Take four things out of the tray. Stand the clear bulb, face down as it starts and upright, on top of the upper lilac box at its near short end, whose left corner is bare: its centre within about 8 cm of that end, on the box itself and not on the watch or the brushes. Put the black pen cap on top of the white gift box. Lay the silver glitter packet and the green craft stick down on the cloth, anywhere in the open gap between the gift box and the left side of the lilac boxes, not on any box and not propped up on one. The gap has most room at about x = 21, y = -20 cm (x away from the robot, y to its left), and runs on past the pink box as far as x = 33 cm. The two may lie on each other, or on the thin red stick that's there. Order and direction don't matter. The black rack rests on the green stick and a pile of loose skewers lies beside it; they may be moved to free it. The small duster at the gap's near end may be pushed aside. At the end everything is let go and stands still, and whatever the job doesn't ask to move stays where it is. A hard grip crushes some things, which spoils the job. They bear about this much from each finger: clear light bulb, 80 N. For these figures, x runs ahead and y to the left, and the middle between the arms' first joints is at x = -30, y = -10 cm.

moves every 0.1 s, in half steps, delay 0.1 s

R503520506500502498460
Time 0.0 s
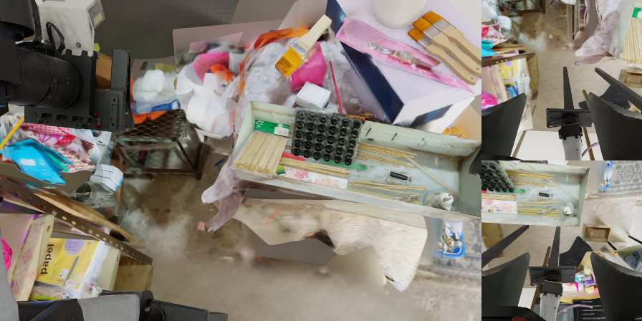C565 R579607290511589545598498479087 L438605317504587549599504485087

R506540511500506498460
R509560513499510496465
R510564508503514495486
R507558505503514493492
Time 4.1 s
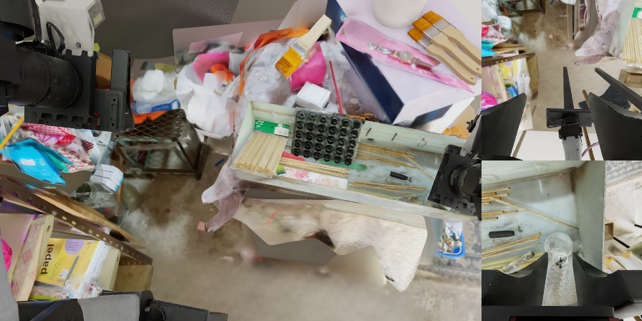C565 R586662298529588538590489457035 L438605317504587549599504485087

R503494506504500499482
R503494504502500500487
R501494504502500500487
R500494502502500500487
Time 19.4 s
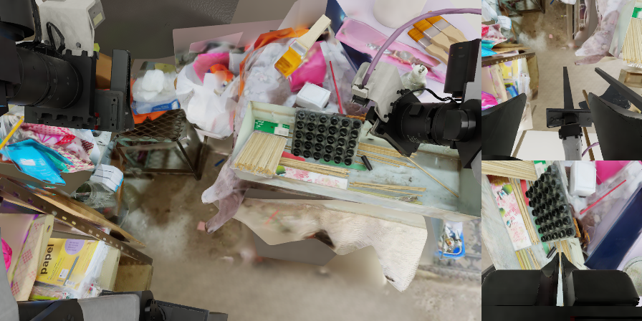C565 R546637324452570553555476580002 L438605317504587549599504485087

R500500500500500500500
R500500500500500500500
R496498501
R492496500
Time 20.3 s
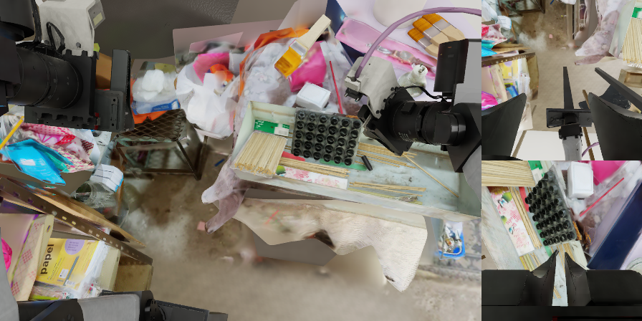C565 R545638324455570555560478577018 L438605317504587549599504485087

R521564494485536505500
R517546493487530505500
R517542493487530505500
R518540497489530506500
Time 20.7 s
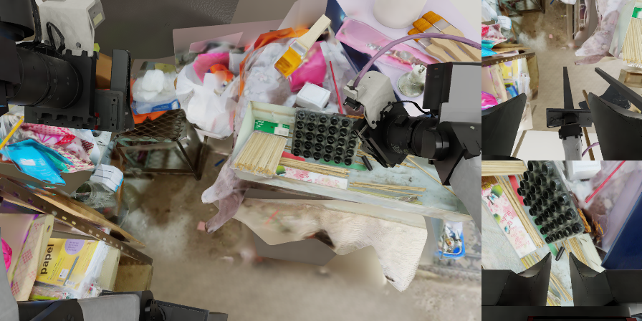C565 R547648323461573556569484570025 L438605317504587549599504485087

R519546494487530505500
R517538495489526504500
R518528497493524503500
R516522499494522503500
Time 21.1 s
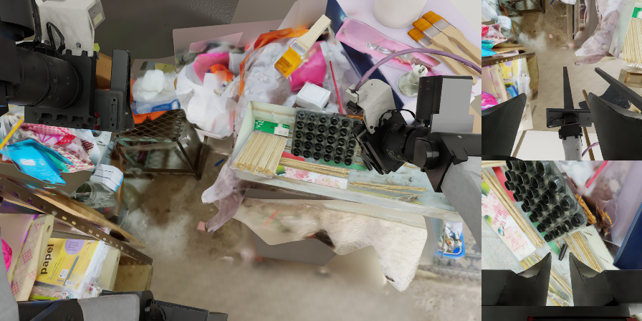C565 R549655322466576556577488563025 L438605317504587549599504485087

R514520499494520503500
R514518499494518503500
R514516499494516503500
R514514499496514501500
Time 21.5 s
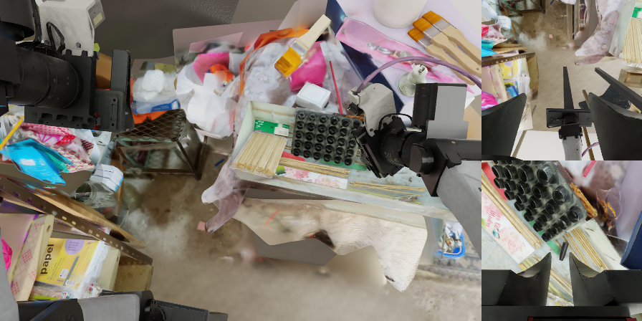C565 R550659322470577556582491557025 L438605317504587549599504485087

R513514502496514501500
R512514500496514501500
R510508500498512502500
R508502500498508502500
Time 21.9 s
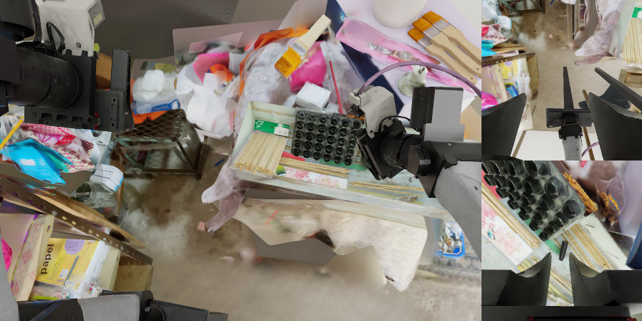C565 R552662321472578555584492553025 L438605317504587549599504485087

R507496503500506502500
R507496505
R507494505
R507494503
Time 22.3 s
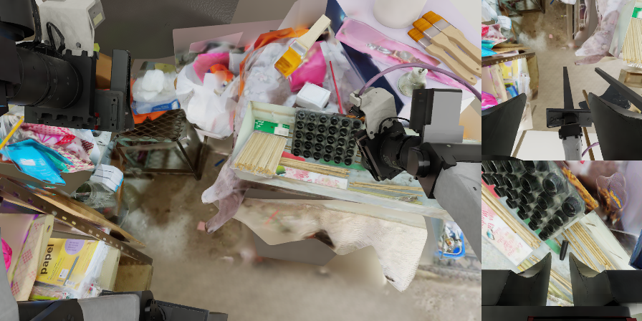C565 R552662321472579555585493553025 L438605317504587549599504485087

R505494503
R503494504
R503494504
R503494504
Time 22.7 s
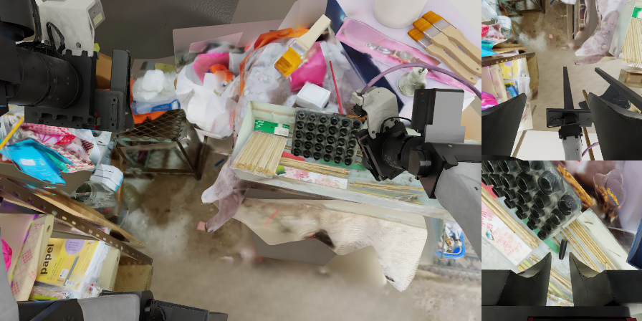C565 R552662321473579555586493551025 L438605317504587549599504485087

R501496504
R501496504
R501496504
R500496502
R500496502
R500496502
R500496502
R500496502
R500496502
R500496502
R494494511502494487500
R489492518503488475500
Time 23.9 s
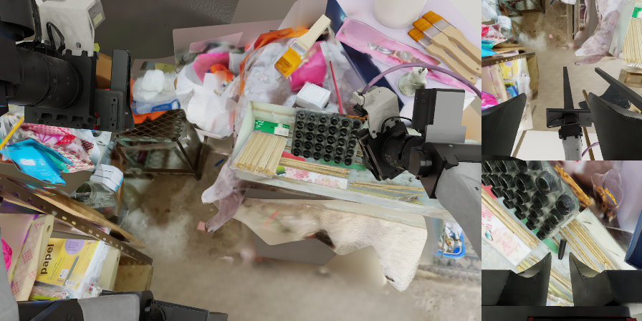C565 R553662321473579556586493551025 L438605317504587549599504485087

R491506506495486474500
R489528486488486480500
R495540483487490484500
R494540489491490487500
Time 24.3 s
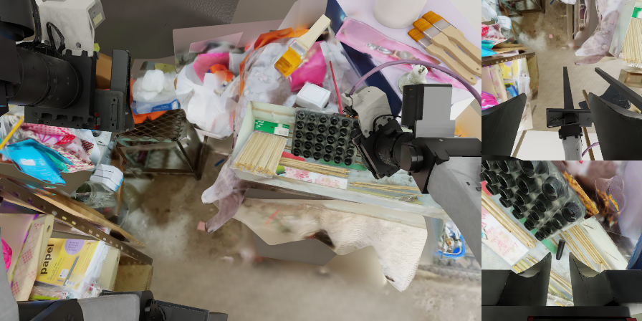C565 R552663322479582554583486554025 L438605317504587549599504485087

R492536491492492491500
R493534493495492493500
R491530494495494495500
R490526492495494497500
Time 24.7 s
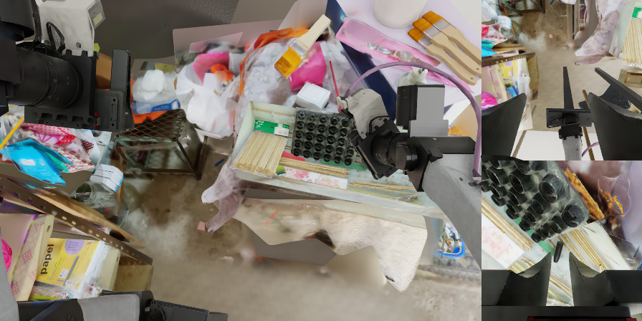C565 R553665323481583553582483555025 L438605317504587549599504485087

R488524488495494497500
R487524486493494497500
R489526484493494497500
R489526484493494497500
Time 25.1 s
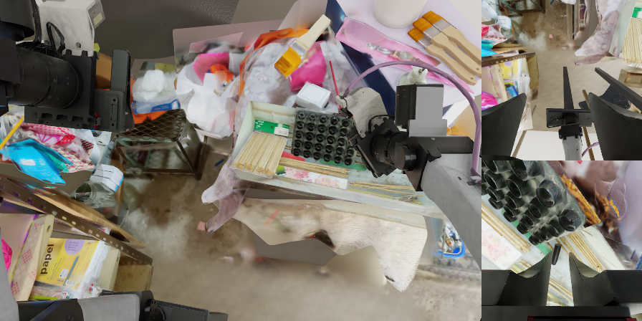C565 R553664323482582554582482555025 L438605317504587549599504485087

R489526484491494498481
R491520487494494499481
R494514491496496499491
R496512491
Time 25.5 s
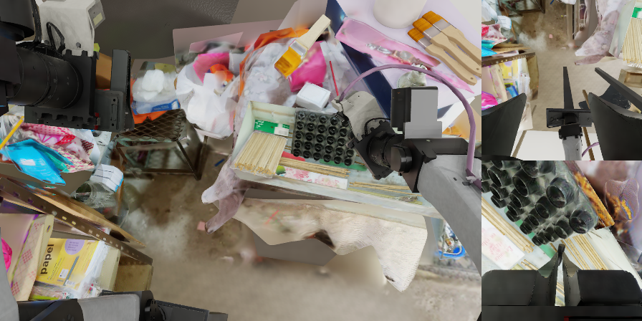C565 R552666323482583553580482557005 L438605317504587549599504485087

R496512491
R498512490
R498488498502496502500
R500462508509494502500
R496422509515486505500
R490382512520480508500
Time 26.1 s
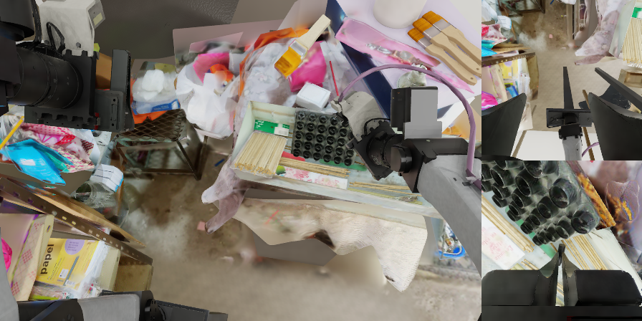C565 R552666322481584552579482558003 L438605317504587549599504485087

R477342519529472513500
R481360528531478512500
R475362519529474515500
R469372508523470516500
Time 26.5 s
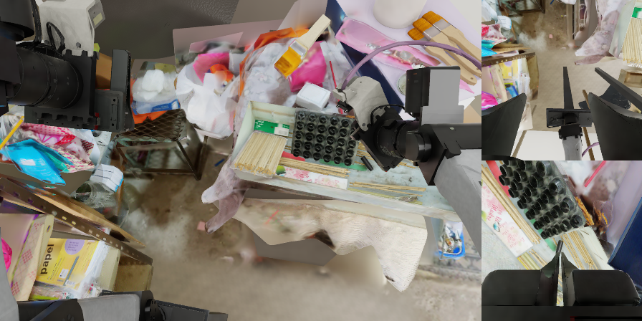C565 R549651322472580553573481566003 L438605317504587549599504485087

R465358507526466517500
R472378514527474515500
R482410512524484510500
R493442505516492507500
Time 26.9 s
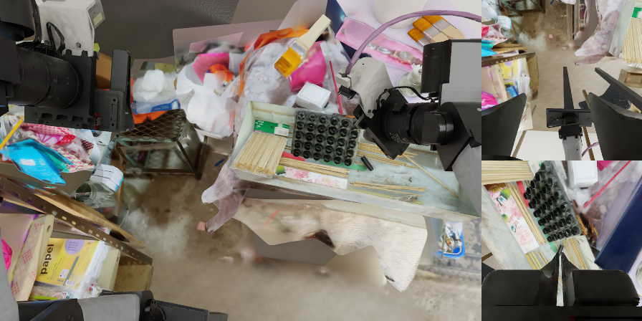C565 R545639323461575553565482574003 L438605317504587549599504485087

R496456503511496506500
R499454504511496506500
R499454504511498506500
R499460504511498504500
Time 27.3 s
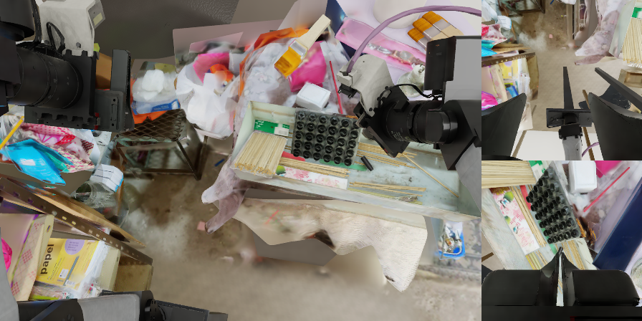C565 R544636323459574554564481575003 L438605317504587549599504485087

R498474500509498502500
R500486500
hold
hold
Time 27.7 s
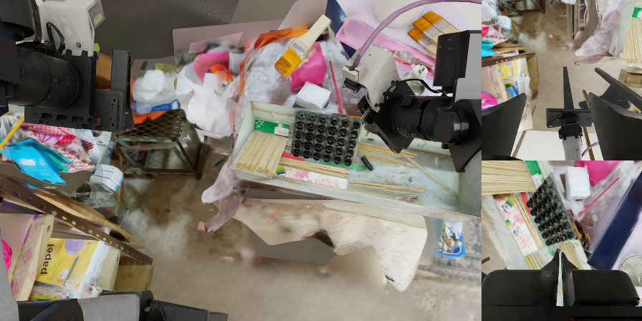C565 R544632323457571556563479575003 L438605317504587549599504485087

hold
hold
R506520499496506499523
R512536498493510497523
R520566496489516496513
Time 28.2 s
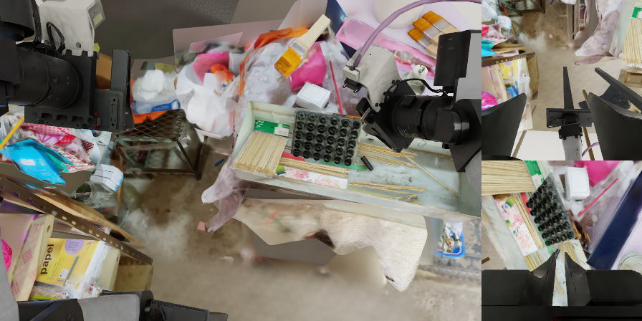C565 R544632324457570557563478574018 L438605317504587549599504485087

R528598486481524496500
R529600480476524494500
R531602480475528495500
R529602484476528494500
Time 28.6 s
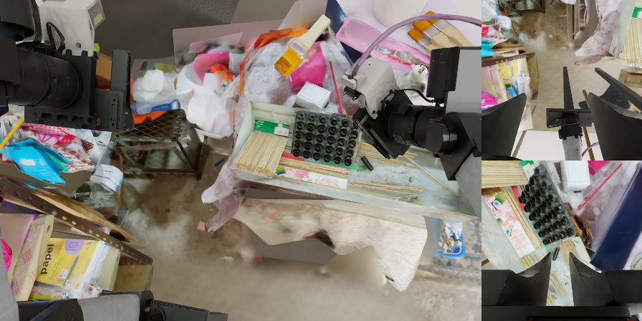C565 R546640324462572558568479571025 L438605317504587549599504485087

R531608482475528495500
R527598481475522495500
R524592479475520495500
R521584482479518496500
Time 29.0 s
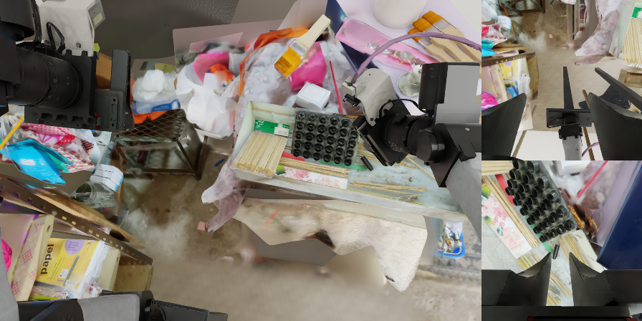C565 R550649324469576558574481565025 L438605317504587549599504485087

R519580482479518496500
R518578478479516496500
R516574479479516498500
R514570479481514498500
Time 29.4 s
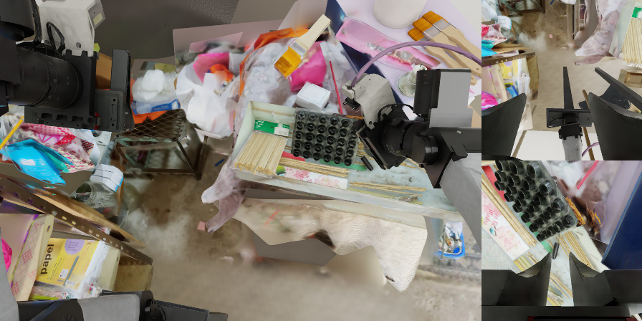C565 R551653324472577557576482562025 L438605317504587549599504485087

R515568481481514498500
R514568479481512496500
R514568479481512496500
R512562477483510497500
